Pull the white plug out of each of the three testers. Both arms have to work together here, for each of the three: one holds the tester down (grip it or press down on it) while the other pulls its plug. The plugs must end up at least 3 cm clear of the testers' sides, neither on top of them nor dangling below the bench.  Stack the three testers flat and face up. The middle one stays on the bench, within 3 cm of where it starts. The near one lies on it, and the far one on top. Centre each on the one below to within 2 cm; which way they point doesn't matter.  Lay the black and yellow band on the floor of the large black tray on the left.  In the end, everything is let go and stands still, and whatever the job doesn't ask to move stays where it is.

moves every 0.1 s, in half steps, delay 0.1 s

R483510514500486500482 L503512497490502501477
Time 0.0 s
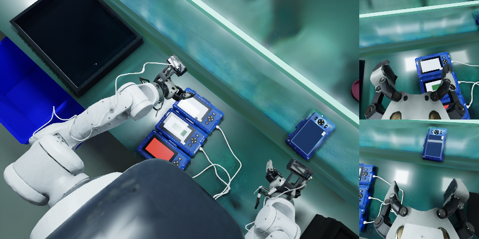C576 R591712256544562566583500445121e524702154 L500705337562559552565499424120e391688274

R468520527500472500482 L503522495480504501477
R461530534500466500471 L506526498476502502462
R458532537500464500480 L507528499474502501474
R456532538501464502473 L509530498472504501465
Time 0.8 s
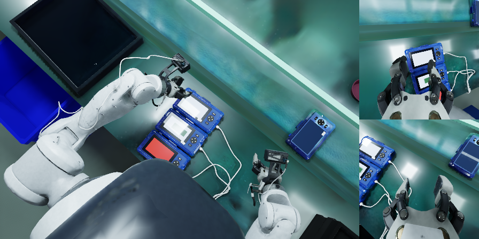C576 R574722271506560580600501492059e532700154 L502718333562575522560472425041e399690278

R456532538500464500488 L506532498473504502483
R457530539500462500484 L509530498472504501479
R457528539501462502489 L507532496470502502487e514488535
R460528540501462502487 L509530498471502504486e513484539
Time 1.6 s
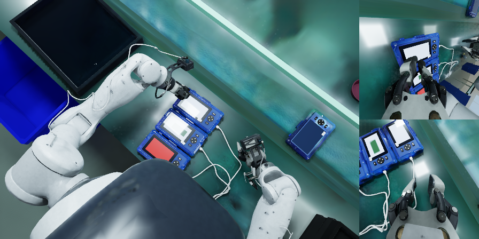C576 R555734287462557573589501545029e546697170 L504731330559579485557446439000e407687288

R462534536497462497500 L510532494472504501500e517476541
R463526537499464498500 L501532502477504504500
R468520533500472500500 L503526500480502504500
R480520523500476497500 L506518498483502502500
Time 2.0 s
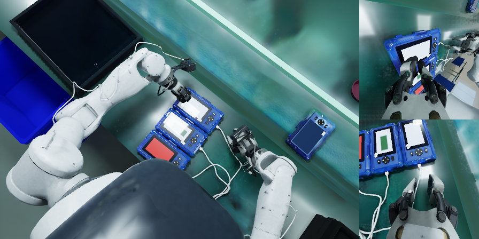C576 R546739294445557562575501566029e555690181 L505737329558576469557436448000e412684294

R492514509500486497500e542460527 L506510498490502501500e505482524
R495512507497490497500 L504508499492502499500e499478527
R491514508499488498500 L497512503491502502500
R485510513500488500500e520468535 L498512501491500502500
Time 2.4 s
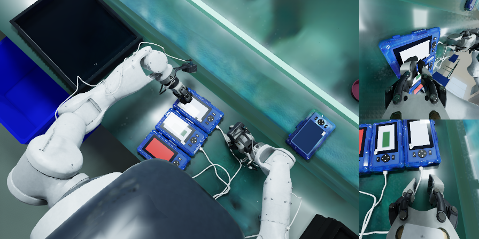C576 R544741296441557557569500572029e561684187 L506739328557573463556432452000e414682297

R492510509499490498500 L503508500493500501500
R495508507500492497500 L504506499494502500500e504484517
R494506508499492498500 L504506499494502500500e503482521
R491506508499492498500e511474531 L497508503497502503500
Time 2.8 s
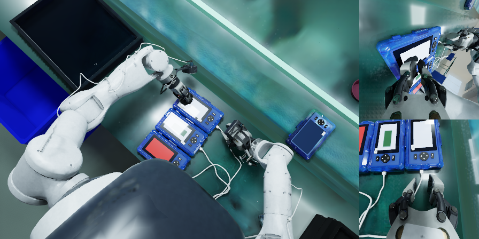C576 R542743298437557552564500577029e564680193 L507741327557571459555430456000e416680299

R494506508499492498500 L498506501494500502500
R495506504
hold
Re507490505 Le497490508
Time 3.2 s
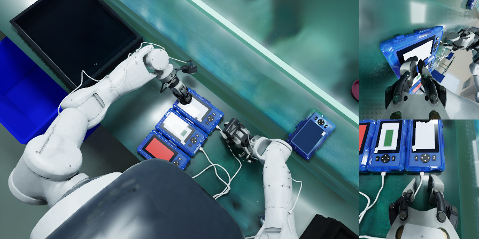C576 R541744299435558550561500579029e565677197 L506742328556571457557429457000e417679301

Re508490503 Le497490508
R506502498 L498502504
hold
hold
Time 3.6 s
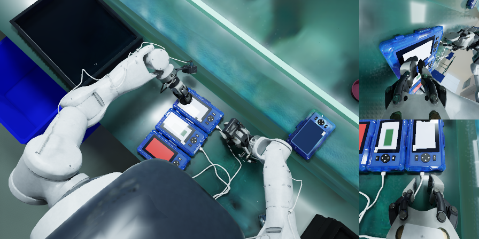C576 R541744299435558550561500579029e565676197 L507742327556571457556429457000e417678302

hold
hold
hold
hold
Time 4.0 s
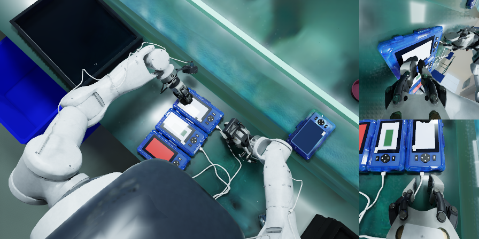C576 R541744299435558550561500579029e565676197 L507742327556571457556429457000e417678302

hold
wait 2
R493506504 L499506498
R488514508 L499510498
R481518509 L497514497
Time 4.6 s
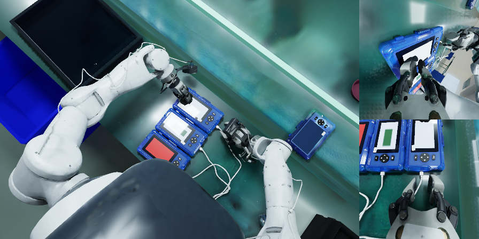C576 R540745300435558550561500579029e565675198 L507743328556571457556429457000e417678302

R481520509e496490522 L498516494
R484518509e498486525 L498516494e495492507
R487516506500496497500 L498516494e497490508
R491508505502498499471 L496514501
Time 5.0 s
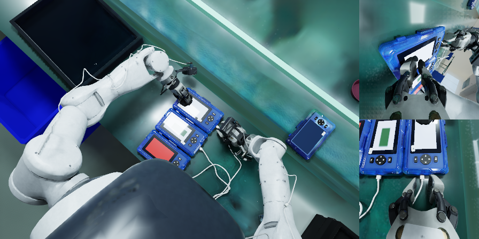C576 R537748302435557550561500579029e564675201 L506745327556570457556429457000e417678302

R494504502500498500471 L500510500
R497502500500500500484 L502510499
R499502498499500498491e508484509 L500512497
R497502500500500500491e509482511 L499514496
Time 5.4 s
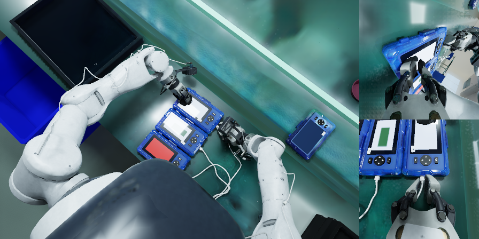C576 R537749302435557551562500579010e563674203 L507746328557570457555429457000e417677303

R499502498500496497491 L496516495
R505502493 L495516494e495492507
R512502490 L495516494e494490508
R517502486 L488516495
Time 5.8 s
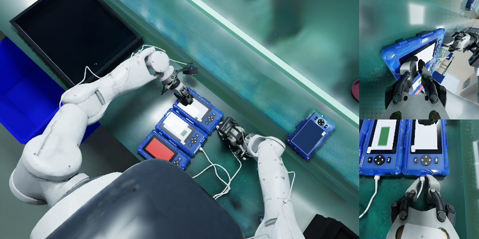C576 R537748302435557550560499580010e564672203 L508746328558569457555428458000e418676304

R520502483 L488516495
R526500481e520476496 L488516495
R529500478e523474496 L488516495
R542502469 L488516495
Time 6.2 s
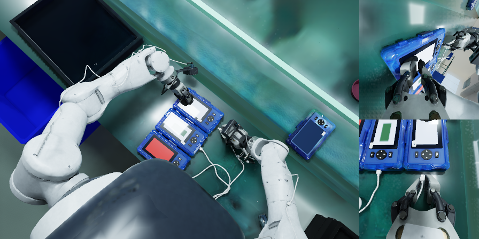C576 R541749299434557550560500580010e567671202 L508746328558569457555428457000e418676304

R549500465 L488516495
R551500464 L488516495
R546502468 L488516495
R531500481498502501519 L488498495e485488507
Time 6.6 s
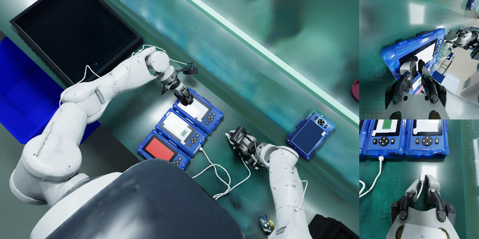C576 R550749292434557549560499580010e570668198 L508746328558569457555428457000e416675305

R516498491498502501519e512478505 L488480495e476484512
R505474496500502500515e523464493 L481470484
R502452496 L482464473
R478454487 L470486460
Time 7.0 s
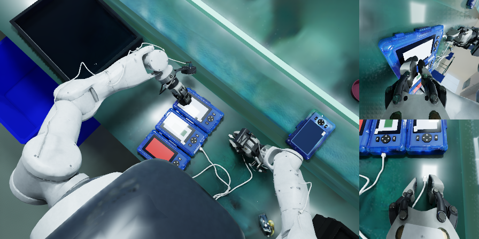C576 R551745290435558549560500580027e573665196 L505741325556571457556429457000e410673305

R458470476 L468498454
R442490466 L465506451
R442498466 L464506452
R439506463e513488473 L464506452
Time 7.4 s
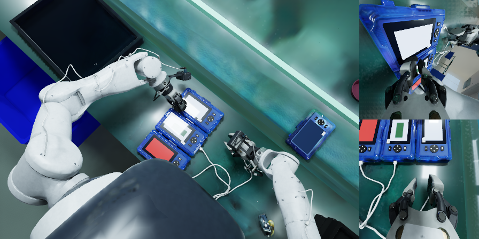C576 R541741286436558550560498580027e577662188 L499740317556571457556429457000e400672303

R439510460e510490475 L464506452
R443512459 L468504457
R451510465 L473504463
R460510469 L478504469
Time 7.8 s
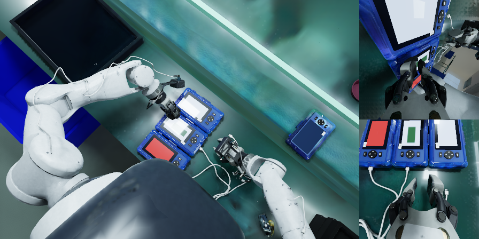C576 R532742281435558550560498580027e579662184 L493741310556571457556429457000e393670301

R478508477 L486504481
R483508480 L488502484
R481508482 L490500485
R479510479 L488502484
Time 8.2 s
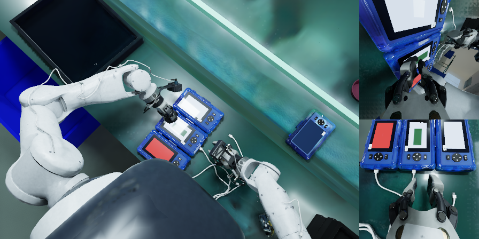C576 R527742279435557550560498580027e579662182 L491741306556571457556429457000e390669299

R483510480 L490502488
R487510482 L491502489
R486508483 L492502488
R486508483 L492502488
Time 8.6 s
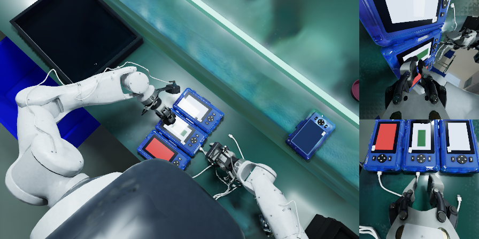C576 R524742277435557550560498580027e579662181 L489741304556571457556429457000e387668299

R487510482 L492502488
R491510484 L493502492
R495510485 L496500495
R498508489
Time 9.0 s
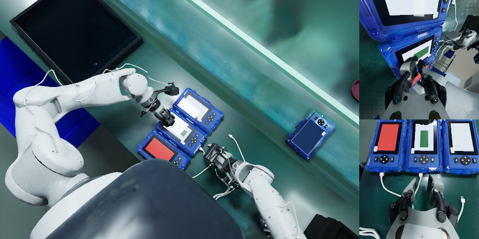C576 R522743276435557550560498580027e579663180 L488742303556571457556429457000e386668298

R498508489
R498508489
R500502494
R500500497
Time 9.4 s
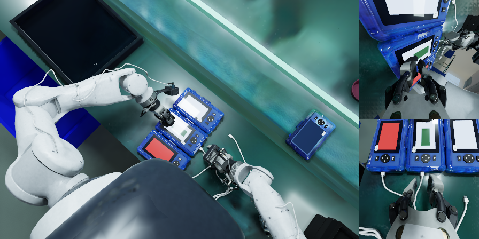C576 R522744275435557550560499580027e579662180 L488742303556571457556429457000e386668298

hold
hold
hold
hold
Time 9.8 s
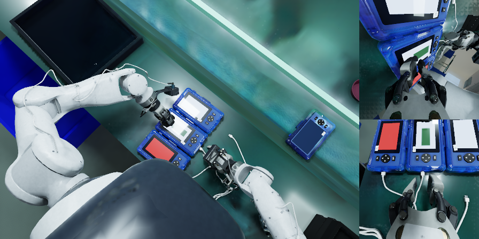C576 R522744275435557550560500580027e579662180 L488742303556571457556429457000e386668298

R494508505 L500506500
R489514509 L500512500
R485518510 L500516500
R485520510 L502516499
R485520510 L503514500
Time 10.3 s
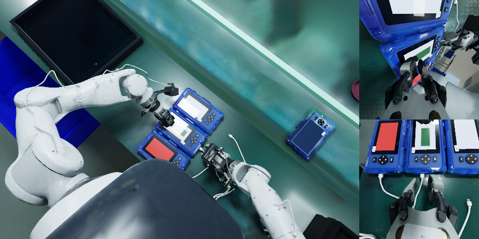C576 R520746276435557550561500580027e578664182 L487744303556571457556429458000e387669298

R485518507 L503512500
R493512504500498500473 L501510502
R497506500500498500473 L501510502
R500504500499500498484 L503510500
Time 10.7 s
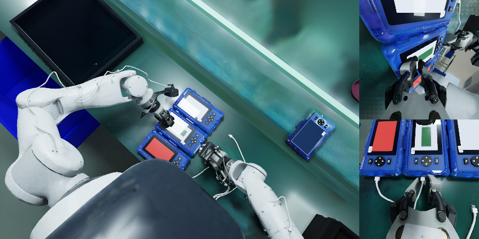C576 R518748278434557550560500580013e577666185 L487746303556570457556429458000e387670298

R500502500499500498491 L503512500
R500502500499500498491 L500512500
R500504500500500500491 L497514500
R506502495 L496514501
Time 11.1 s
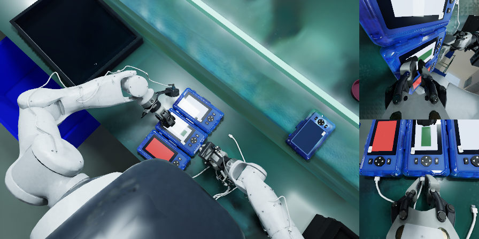C576 R518748278434557549560500580010e577665184 L488746303557570456555428457000e388670297

R512502490 L494514500
R519502486 L494514500
R521502485 L494514500
R524502482 L494514500
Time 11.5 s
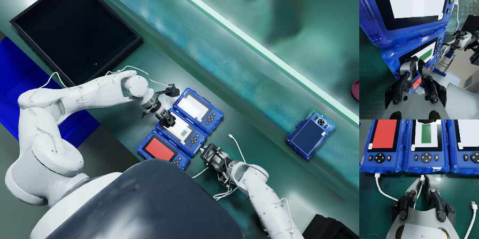C576 R520749276434557549560500580010e577665183 L489746303557569456555428457000e388670297

R528500481 L492514499
R539500472 L492514499
R547500465 L492514499
R548500467 L492514499
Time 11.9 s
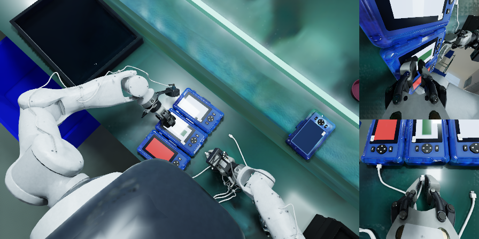C576 R527749270434557549560500580010e579663178 L489746303557569456555428457000e388670297

R543500471 L492514499
R527500482499502498519e500500476 L492496499
R515498493499502498519e500504484 L492478499
R500474497500500500515 L485468486
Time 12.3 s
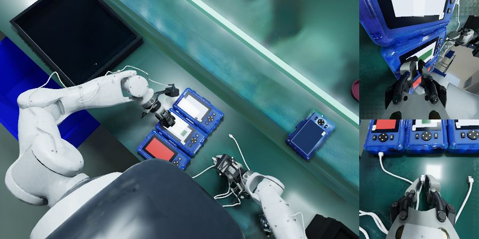C576 R533749266435558549560500580024e580661173 L487745303556571457557429458000e386669297

R497450500 L482466473
R475450493 L472484461
R456466480 L468496457
R440488467 L465504453
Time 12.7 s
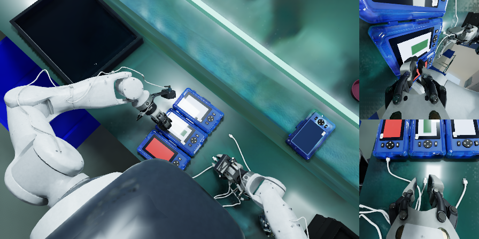C576 R529741264435558550560499580027e581659169 L483740296556571457556429457000e381663297

R439500463 L465504453
R438506461 L466504455
R438506461e489518472 L466502455
R442506466e489518475 L469502458
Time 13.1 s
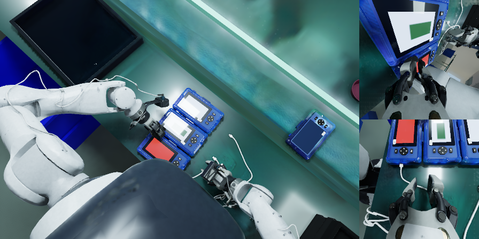C576 R518742258435558549560499580027e580660166 L477741289556571457556429457000e375659295

R451502474 L473502463e480482489
R462500480 L479502470e485488489
R477500486 L488502484
R481500487 L490502488
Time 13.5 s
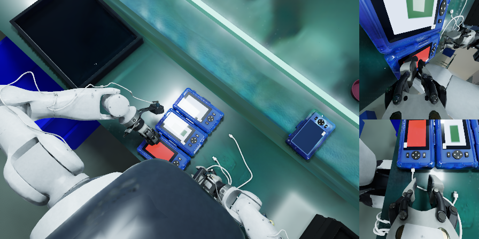C576 R509743253435558549560500580027e579663162 L472741282556570457556429458000e372655294

R482502489 L490502488
R481502487 L488502486
R485502489 L491502489
R487500491 L494502490
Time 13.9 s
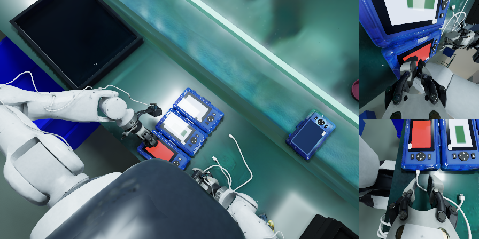C576 R506743252435558549560500580027e579663162 L471741280556571457556429458000e371653293

R487500491 L494502490
R487500491 L492500491
R488500492 L492500491
R492500494 L495502494
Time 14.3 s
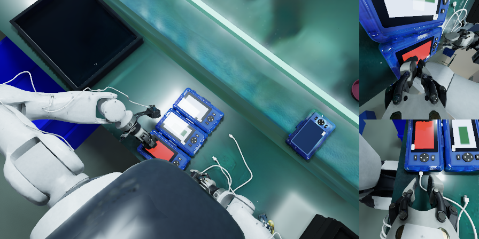C576 R504744250435558549560500580027e578664161 L469741278556571457556429458000e370652293

R496500498
hold
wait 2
R493506504 L500506500
R488514508 L500512500
